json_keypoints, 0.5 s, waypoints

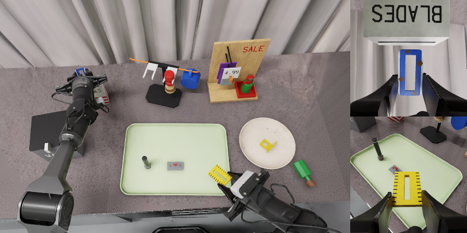R 162 -142 169, 59 57 -57, 69 -73 -1, 37. L 542 311 183, 90 27 -35, -28 96 2, 32. Camera 17 -8 848, 46 0 -89, -3 -100 -2
{"right": {"points": [90.3, -210.2, 237.5, 142.0, -121.1, 169.6, 181.3, -162.6, 169.2]}, "left": {"points": [435.0, 278.0, 225.3, 535.1, 335.5, 183.6, 549.9, 285.8, 182.7]}}

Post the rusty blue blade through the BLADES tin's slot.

{"right": {"points": [90.4, -210.6, 237.5, 145.8, -125.2, 169.7, 178.4, -159.8, 169.4]}, "left": {"points": [431.3, 274.7, 217.9, 534.6, 324.7, 177.3, 545.7, 284.3, 177.4]}}
